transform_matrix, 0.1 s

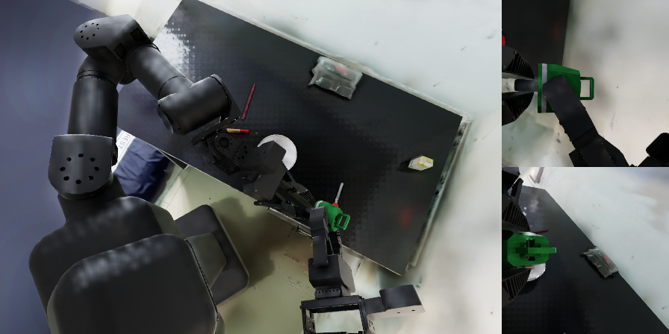R 366 -42 270, 49 73 -47, 28 -65 -71, 40. L 348 -14 247, 45 -81 -38, -84 -53 13, 15. Camera 228 19 808, 11 19 -98, 87 -49 0
right matrix: 0.822 0.283 0.494 0.366 -0.215 -0.649 0.730 -0.042 0.527 -0.706 -0.473 0.270; gripper: 0.040
left matrix: 0.304 -0.840 0.450 0.348 -0.260 -0.528 -0.809 -0.014 0.917 0.129 -0.378 0.247; gripper: 0.015

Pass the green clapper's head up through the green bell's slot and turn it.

right matrix: 0.821 0.283 0.496 0.366 -0.216 -0.650 0.729 -0.042 0.529 -0.705 -0.472 0.270; gripper: 0.000
left matrix: 0.306 -0.838 0.452 0.348 -0.258 -0.530 -0.808 -0.014 0.916 0.130 -0.378 0.246; gripper: 0.030
